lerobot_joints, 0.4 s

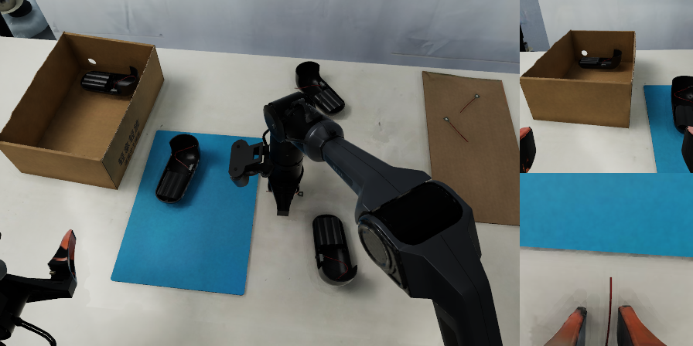R joints 27 137 -107 2 66 -60, 390 -35 14, -1 1 -100, 100 1 -1, 24. L joints 3 2 0 -1 17 3, 198 311 170, 97 5 -24, 4 -100 -4, 100. Camera -3 -25 722, 52 4 -85, 8 -100 0
{"right_j1.pos": 27.3, "right_j2.pos": 137.3, "right_j3.pos": -107.2, "right_j4.pos": 2.0, "right_j5.pos": 66.4, "right_j6.pos": -59.8, "right_grip.pos": 24, "left_j1.pos": 2.9, "left_j2.pos": 2.0, "left_j3.pos": 0.4, "left_j4.pos": -1.1, "left_j5.pos": 17.3, "left_j6.pos": 3.5, "left_grip.pos": 100}

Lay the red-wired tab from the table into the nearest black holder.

{"right_j1.pos": 27.2, "right_j2.pos": 137.3, "right_j3.pos": -105.8, "right_j4.pos": 1.0, "right_j5.pos": 64.2, "right_j6.pos": -58.9, "right_grip.pos": 24, "left_j1.pos": 2.9, "left_j2.pos": 2.0, "left_j3.pos": 0.4, "left_j4.pos": -1.1, "left_j5.pos": 17.3, "left_j6.pos": 3.5, "left_grip.pos": 100}
